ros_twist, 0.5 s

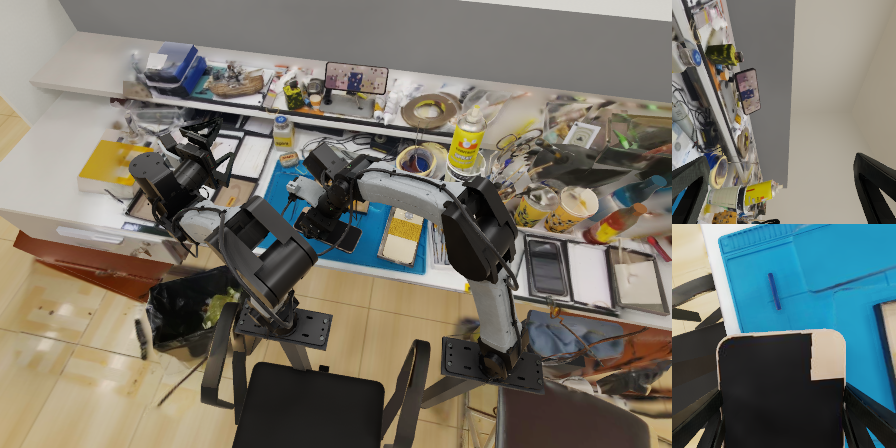R 232 208 92, 2 43 -90, 97 -22 -8, 76. L 279 408 280, 96 -27 0, 0 1 100, 97. Camera -216 69 838, 52 10 -85, 19 -98 0

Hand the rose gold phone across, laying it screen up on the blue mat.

right_twist: {linear: {x: -0.008, y: 0.026, z: -0.091}, angular: {x: -0.12, y: -0.11, z: 0.11}}
right_gripper: {position: 0.060}
left_twist: {linear: {x: -0.001, y: 0.000, z: 0.000}, angular: {x: 0.00, y: 0.00, z: 0.00}}
left_gripper: {position: 0.098}
